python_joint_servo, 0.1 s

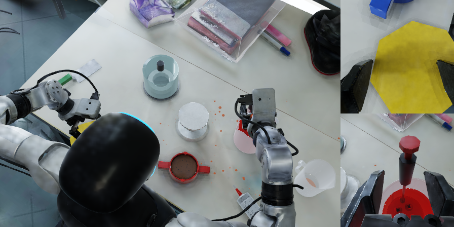R joints -47 -50 11 -12 61 66 3, 387 -125 144, 73 43 -53, 52 -85 4, 43. L joints 12 92 -17 -4 -40 -5 -58, 167 235 19, 5 -58 -81, -96 -25 12, 69. Camera -79 -151 927, 39 22 -89, 50 -87 0
right.servo_j([-0.813, -0.872, 0.184, -0.217, 1.072, 1.156, 0.054])
right.gripper.move(0.043)
left.servo_j([0.203, 1.599, -0.294, -0.070, -0.698, -0.094, -1.012])
left.gripper.move(0.069)

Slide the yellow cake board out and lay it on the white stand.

right.servo_j([-0.800, -0.902, 0.132, -0.257, 1.129, 1.203, 0.034])
right.gripper.move(0.044)
left.servo_j([0.400, 1.725, -0.217, -0.177, -0.780, -0.227, -0.920])
left.gripper.move(0.070)
